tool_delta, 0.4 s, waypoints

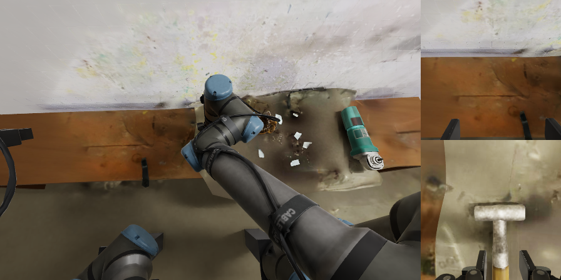R 23 680 271, 0 100 0, 99 0 15, 38. L -398 313 119, -2 87 50, 100 0 5, 87. Camera 736, 1 95 33, 100 -1 0

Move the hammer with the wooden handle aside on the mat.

R499501522500500500501 L500500500500500500501
